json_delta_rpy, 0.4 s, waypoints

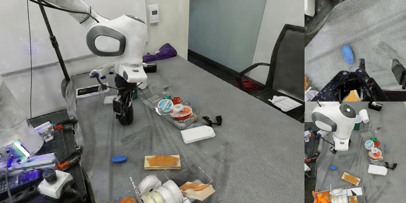R 382 -144 167, -28 4 -96, 68 71 -17, 46. Camera 246 -734 615, 34 75 -56, 89 -46 -7

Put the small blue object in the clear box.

{"arm": {"position": {"x": -38.8, "y": -77.0, "z": -108.3}, "rotation": {"roll": 22.2, "pitch": 9.7, "yaw": 19.5}}}
